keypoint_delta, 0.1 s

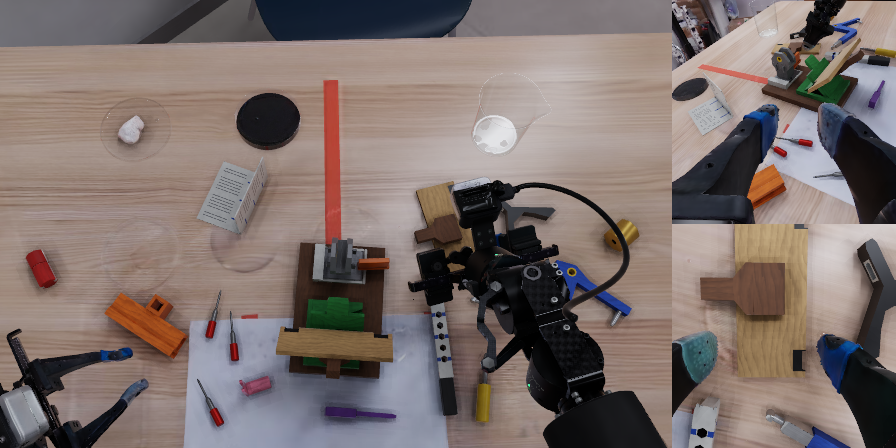R 150 790 245, -13 86 49, 97 0 26, 64. L -192 663 89, 86 12 50, 49 15 -86, 25. Camera 814, 0 94 33, 100 0 0

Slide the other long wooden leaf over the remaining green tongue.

R500506502496500498504500501 L500500500502501496498499504
